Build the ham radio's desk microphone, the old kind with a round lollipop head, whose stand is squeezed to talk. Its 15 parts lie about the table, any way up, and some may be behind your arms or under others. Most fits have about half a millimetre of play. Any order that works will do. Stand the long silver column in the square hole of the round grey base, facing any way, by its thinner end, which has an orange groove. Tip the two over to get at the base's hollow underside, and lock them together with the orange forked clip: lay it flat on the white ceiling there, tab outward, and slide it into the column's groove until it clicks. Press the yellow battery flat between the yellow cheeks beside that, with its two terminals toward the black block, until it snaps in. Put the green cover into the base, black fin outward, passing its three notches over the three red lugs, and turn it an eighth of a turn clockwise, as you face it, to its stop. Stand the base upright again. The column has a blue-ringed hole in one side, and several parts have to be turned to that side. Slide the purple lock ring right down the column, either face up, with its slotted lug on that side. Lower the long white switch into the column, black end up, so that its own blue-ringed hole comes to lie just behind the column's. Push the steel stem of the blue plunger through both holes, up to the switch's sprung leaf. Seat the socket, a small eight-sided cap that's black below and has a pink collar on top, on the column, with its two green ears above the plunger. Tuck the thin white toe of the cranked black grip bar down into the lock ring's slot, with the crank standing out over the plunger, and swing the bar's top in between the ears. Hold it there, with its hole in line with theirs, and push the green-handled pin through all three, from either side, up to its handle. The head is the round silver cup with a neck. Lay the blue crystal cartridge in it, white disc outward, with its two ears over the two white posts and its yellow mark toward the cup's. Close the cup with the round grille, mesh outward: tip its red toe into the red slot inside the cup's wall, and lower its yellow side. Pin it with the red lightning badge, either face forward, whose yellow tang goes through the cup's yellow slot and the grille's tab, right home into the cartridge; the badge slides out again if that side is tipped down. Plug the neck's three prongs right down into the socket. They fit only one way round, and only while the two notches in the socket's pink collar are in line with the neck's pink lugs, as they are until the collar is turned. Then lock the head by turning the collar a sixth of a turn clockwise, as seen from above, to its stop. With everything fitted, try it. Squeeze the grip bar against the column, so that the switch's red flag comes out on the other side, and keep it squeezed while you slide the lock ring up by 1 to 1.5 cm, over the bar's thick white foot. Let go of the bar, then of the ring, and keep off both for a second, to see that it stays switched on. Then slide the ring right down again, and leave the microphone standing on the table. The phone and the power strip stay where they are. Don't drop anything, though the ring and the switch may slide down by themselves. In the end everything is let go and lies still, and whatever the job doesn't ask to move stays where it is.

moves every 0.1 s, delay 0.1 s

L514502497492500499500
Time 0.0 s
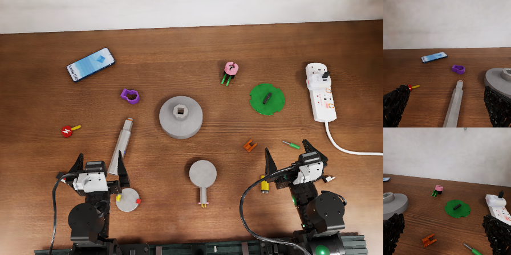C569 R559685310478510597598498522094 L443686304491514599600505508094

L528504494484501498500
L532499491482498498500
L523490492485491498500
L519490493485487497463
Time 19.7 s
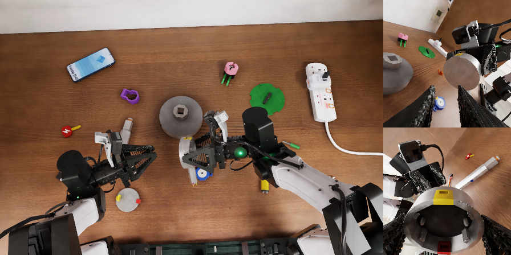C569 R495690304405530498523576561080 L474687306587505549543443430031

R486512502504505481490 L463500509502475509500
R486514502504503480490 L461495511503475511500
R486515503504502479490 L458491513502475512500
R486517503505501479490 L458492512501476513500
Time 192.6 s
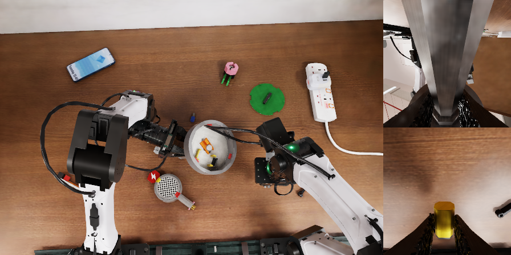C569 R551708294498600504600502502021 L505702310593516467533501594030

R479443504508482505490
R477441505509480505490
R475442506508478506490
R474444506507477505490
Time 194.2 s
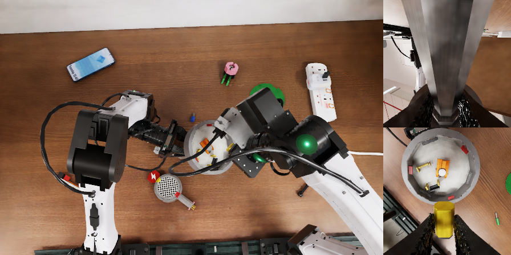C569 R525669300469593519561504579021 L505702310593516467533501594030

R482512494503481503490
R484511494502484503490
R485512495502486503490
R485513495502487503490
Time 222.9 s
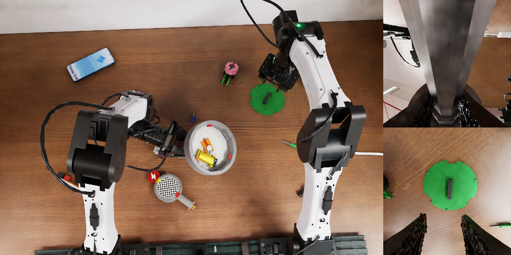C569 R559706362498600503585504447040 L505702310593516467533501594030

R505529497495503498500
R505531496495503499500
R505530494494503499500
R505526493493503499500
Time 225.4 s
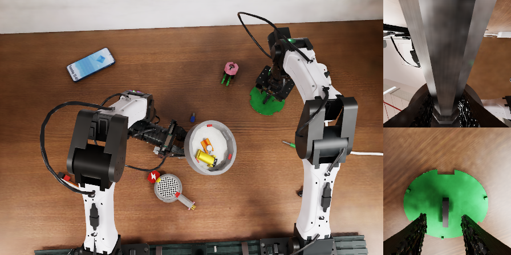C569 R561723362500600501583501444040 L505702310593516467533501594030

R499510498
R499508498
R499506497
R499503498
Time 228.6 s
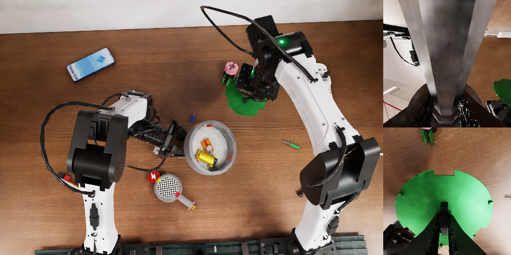C569 R534683342484598512595519475008 L505702310593516467533501594030

R476466466507486509493
R478471465507486509493
R478473461508485510493
R476472458509484511493
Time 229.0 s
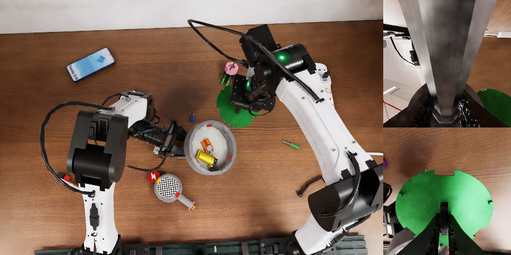C569 R530679332478597513596524485008 L505702310593516467533501594030

R476473456510483512493
R477477455509482513493
R480482455508483512493
R482486459507484512493
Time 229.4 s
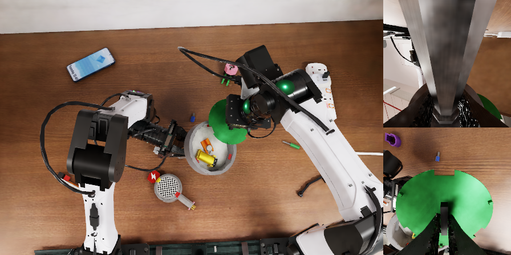C569 R524675320469594515595531501008 L505702310593516467533501594030

R485488464507486511493
R487490469506487510493
R489490473506488509493
R490490477505490508493
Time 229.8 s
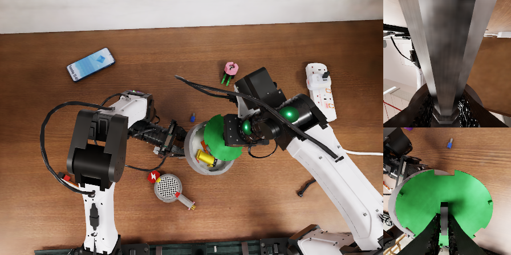C569 R521676310462591515592537512008 L505702310593516467533501594030

R491489480505491508493
R492488485505493507493
R492490489504494506493
R491492492504495506493
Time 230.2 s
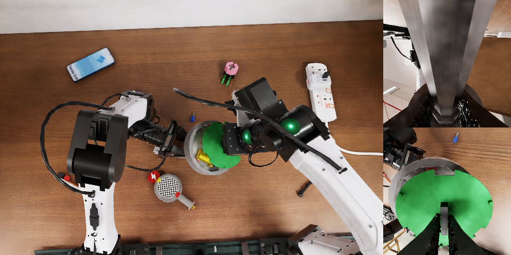C569 R520676307459590514591538516008 L505702310593516467533501594030

R491495494503495506493
R491496494503495505493
R491495493503496505493
R492494493503496505493
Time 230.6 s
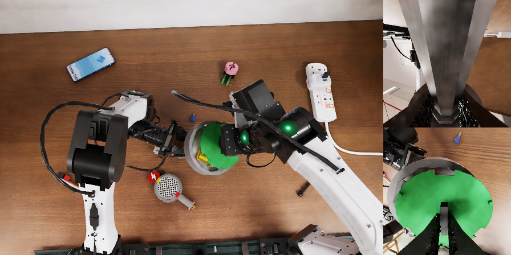C569 R519678307458590515590539518008 L505702310593516467533501594030

R494493493502496505494
R495491494502497505494
R495490494502497505493
R495490494502497505494
R495490494502497505494
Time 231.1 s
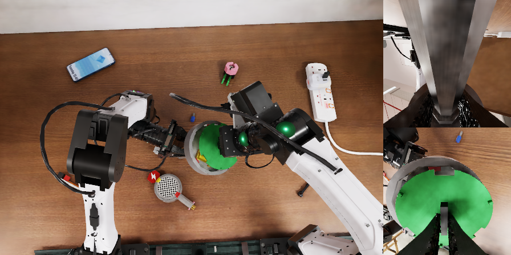C569 R518678306458590514590539518008 L505702310593516467533501594030

R496491495503497504494
R497492496502497503493
R498495497501498502493
R499499499
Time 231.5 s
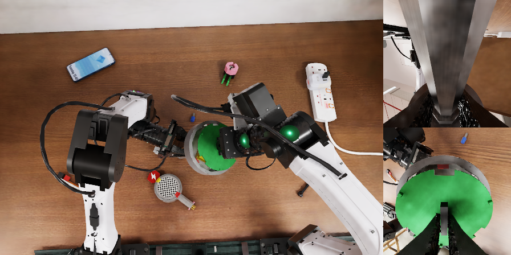C569 R517676305455588515588542520008 L505702310593516467533501594030

hold
hold
hold
R499501501504501501493
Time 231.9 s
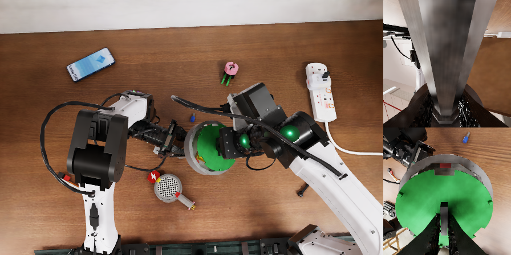C569 R517676305454588515588543521008 L505702310593516467533501594030

R498502501508503503493
R499504501509504503493
R501507502508506501493
R503509504505507499493
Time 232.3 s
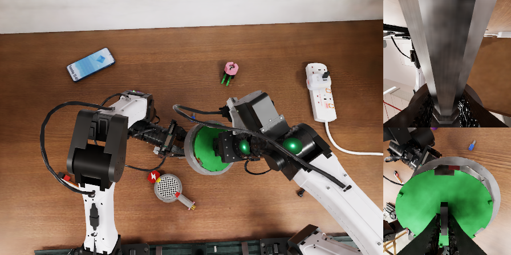C569 R515676305448583522585546527008 L505702310593516467533501594030

R504509504502506498493
R505508505500506497493
R504505505500505497493
R503503505500504498493
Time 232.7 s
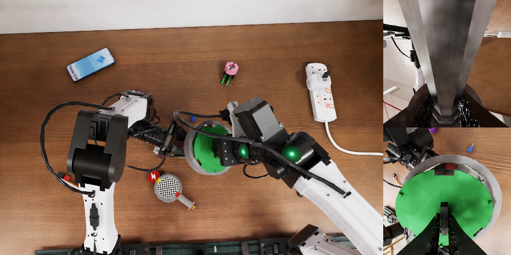C569 R515678305449582525585545526008 L505702310593516467533501594030

R503503505500504498493
R503503505500504498493
R503503505500504498493
R503503505500504498493
R502503504500503499493
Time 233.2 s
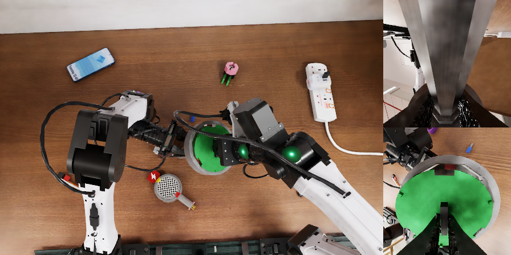C569 R515678305450582526586545525008 L505702310593516467533501594030

R501502503
R501503502
R501503501
R500503500
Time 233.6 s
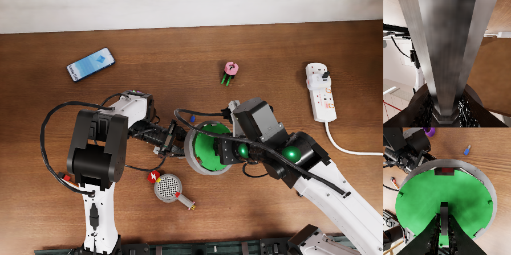C569 R515678306451582527587544524008 L505702310593516467533501594030

R500502500
hold
hold
hold
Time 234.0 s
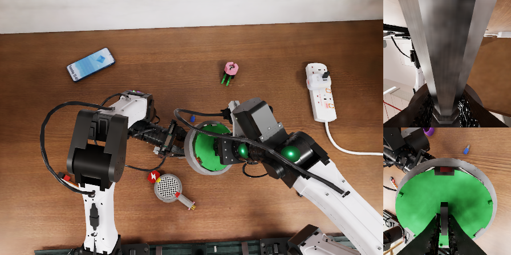C569 R515679306451583527587544523008 L505702310593516467533501594030

hold
R500500501499500498493
R500501502498500497493
R499500502
R498497502
R498497501
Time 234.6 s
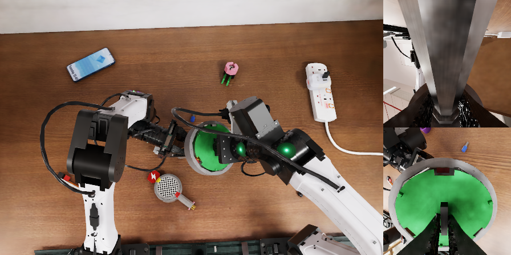C569 R515681306453584525588542522008 L505702310593516467533500594030

R498498500
R498499499500499499493
R498500498499499499493
R497501499496498499493
R497501499494497498493
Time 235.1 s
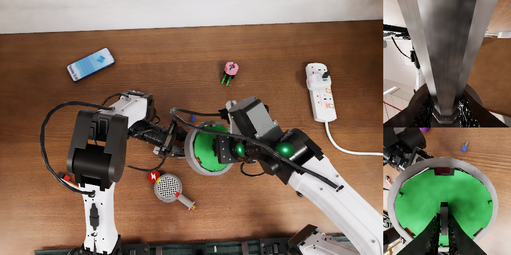C569 R515681306453585525588542522008 L505702310593517467533501594030

R496501500494496499493
R496499501496496500493
R495498500498496501493 L501498501
R496496501499497501493 L500498501
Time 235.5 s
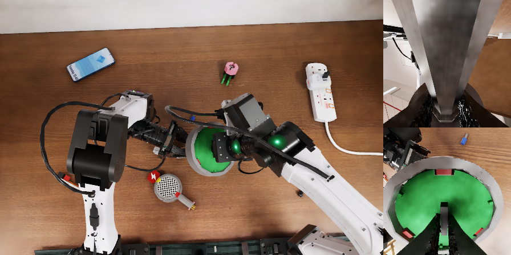C569 R514684306456588519589540521008 L505702309593517467534501594030

R495498502
R494500502
R495500502
R496500501
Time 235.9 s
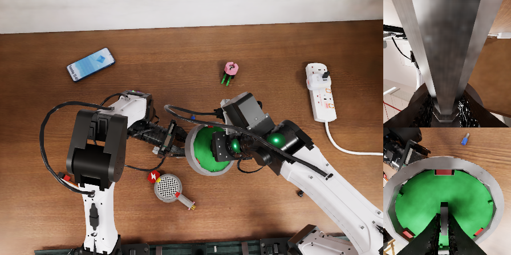C569 R514683307456588519589541521008 L505702310593517467533501594030

R497500501
R497500501
R497500501
R496500501
R497500500
hold
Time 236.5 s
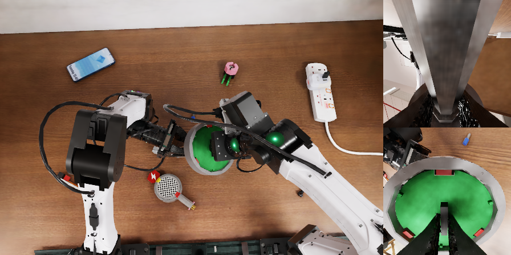C569 R513684307455587518589541522008 L504702310593517468533500594030

L502499499
hold
hold
hold
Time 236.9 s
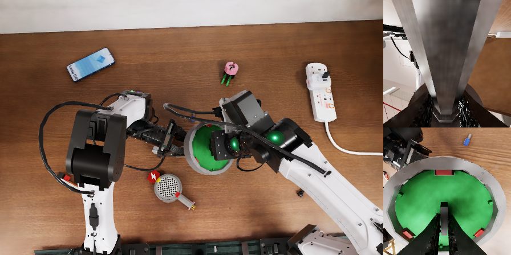C569 R513683307454587518588541522008 L504702310593516468532500595030

hold
R500501500497505502494
R500501500495510504494
R500501500492514505493
R500501499490517506493
R500502498489519506494
R499502498488521507494
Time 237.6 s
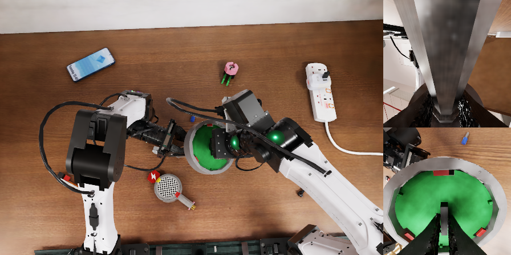C569 R513683307454587518589544513008 L505702310593516468532501595030

R499502498488521507494
R500502498488521506494
R500501498489521506494
R500501499489521506494
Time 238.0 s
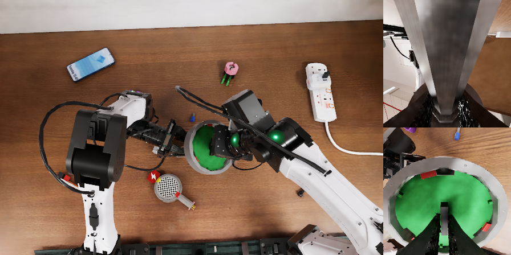C569 R513683307453587517587548492008 L505702310593516468532500595030

R500501499489521506494
R500501499489521506494
R500501499489521506494
R500501499489521506494
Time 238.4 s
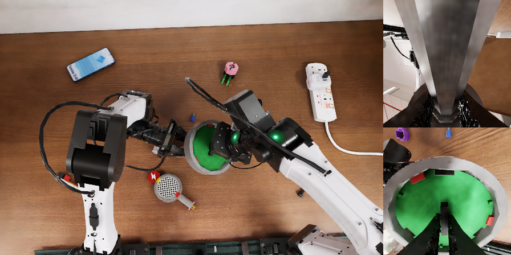C569 R513684307453587517582550472008 L505702310593517468533501595030

R500500499489521505494
R500500500489521505494
R500500500489521505494
R500500500489521505494
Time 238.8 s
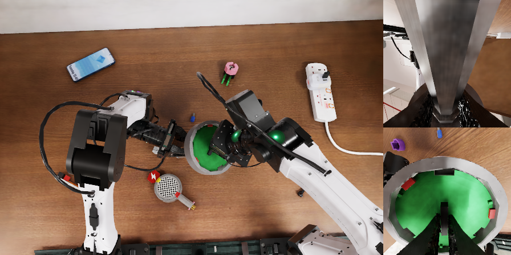C569 R513684307453587516574549454008 L505702310593517467533501594030

R500500500492516504494
R500500500495511503494
R500500500497508503494
R500500500497508502494
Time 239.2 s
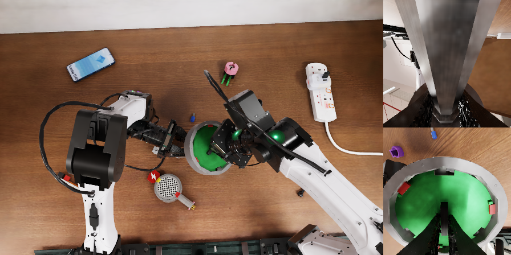C569 R513684307453587516569547445008 L505702310593517467533501594030

R500500500497508502494
R500500500497508503494
R500500500497508503494
R500500500497508502494
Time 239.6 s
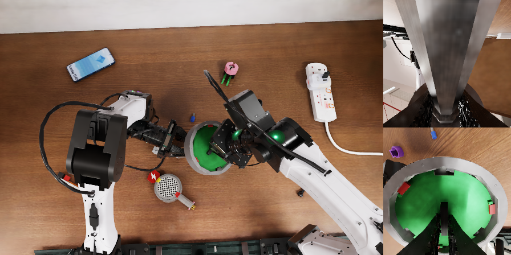C569 R513684307453587516569547445008 L505702310593517467533501594030

R500500500497508502494
R500500500497508502494
R499499502498505502514
R498498504500502501514
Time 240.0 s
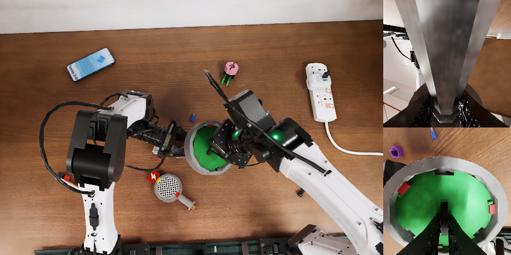C569 R513684307453587516568547444009 L505702310593517467533501594030

R502489501501501501511
R506481498503500501500
R512474495502499501500
R517469492501499500500 L497501502
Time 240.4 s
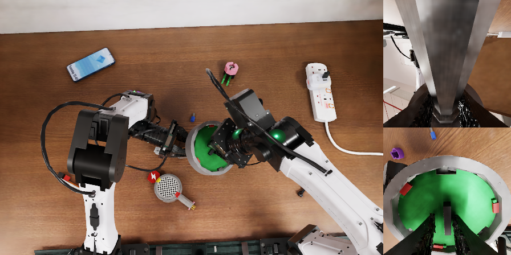C569 R513683306453587515567546442020 L506701310593516467533501594030

R513471496503499501500 L495502502
R506476500506498503500 L495503502
R504483499505498503500 L496503501
R504486498504498502500 L497503500
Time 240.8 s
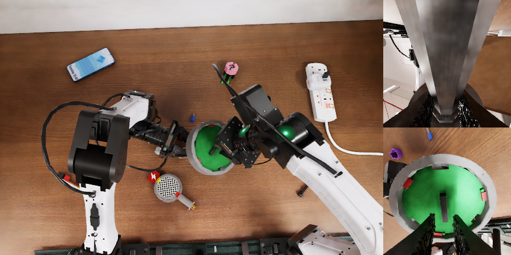C569 R516679305454588514567544441020 L506701310593515467533501594030

R504487498505498502500 L497502500
R504487498505498501500 L497502500
R503488499504499501500 L497502500
R502493500
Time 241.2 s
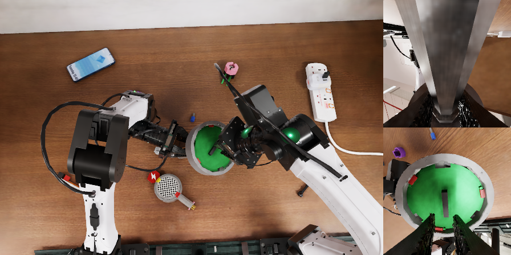C569 R517676305453587515567547443020 L505702310593516467533501594030

R501497501
hold
hold
hold
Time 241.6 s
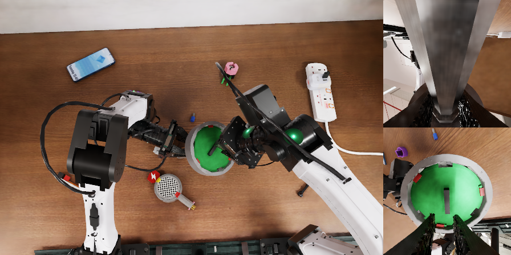C569 R517675305452587516567547443020 L505702310593517467533501594030

R514506499499506499500
R528512497498511499500
R539520494496515498500
R528521494495512498500
R529520496496513498500 L501495501506499498490
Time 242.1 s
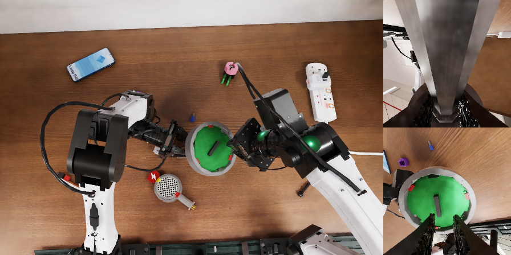C569 R526676305454586522560549437020 L505702310593516467534501594030

R535518497496516498500 L501491501512498496490
R537517498497517499500 L501488502514497495490
R539516498497518499500 L502485503515497495490
R541519497496519498500 L502483504514496494490
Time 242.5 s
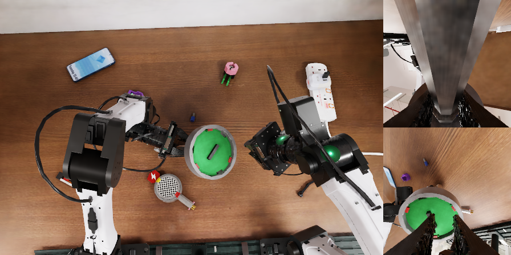C569 R536677305457586529550549429020 L505702309594518470533486594030

R538519497496517499500 L503482504512495494490
R539519496496517499500 L503482504511495494490
R540520496496518499500 L504481504509495494490
R537519495496516499500 L504482503506495494490
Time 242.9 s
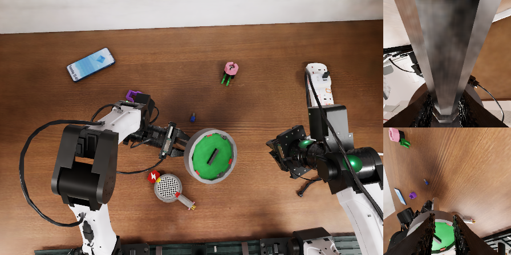C569 R550679306464585538534550420020 L506700311595521477529464589030

R537519495496515499500 L504482502506496493490
R539520495495515499500 L505483502506496493490
R536520494495514500500 L505483502506497494490
R535518494496513501500 L506483501504498494490
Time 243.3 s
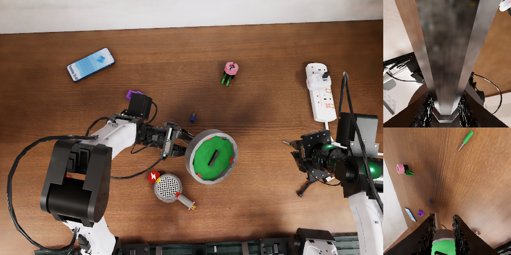C569 R564681307474586545517550415020 L506698312597521486523448582030

R535517495497514501500 L506483501506498494490
R532516496498513501500 L506484502507498495490
R518514497498507502500 L508485501509498496490
R505512498498502502500 L510485504514497496490
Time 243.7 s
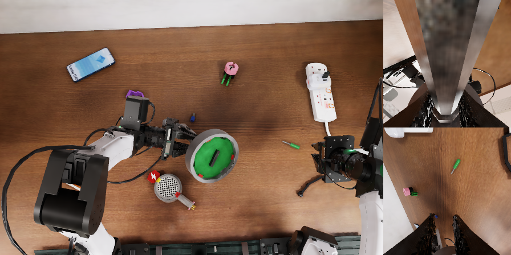C569 R577683306483586548502549413020 L507696314598518493517436575030

R498511499498499502500 L511487505516497498490
R497512499498499502500 L511489505516496499490
R497512499498499502500 L512490509519495500490
R497512499497499502500 L512490512521493501490
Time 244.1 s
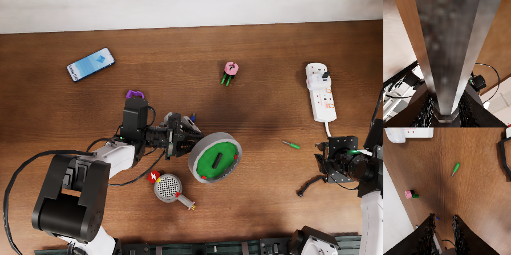C569 R578684306483586549501549413020 L509694315599515498513421560030

R497509499498499502500 L513491514522492501490
R498506500 L512490516524491502490
R499504500 L513492518525491503490
R500502500 L512493520526490503490
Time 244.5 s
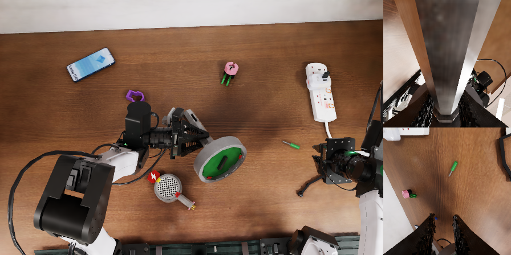C569 R577686305482586547501548412020 L512693316599515504512410542030

L512491522528489503490
L512492524528489504490
L512493524529488505490
L512493526530487505490
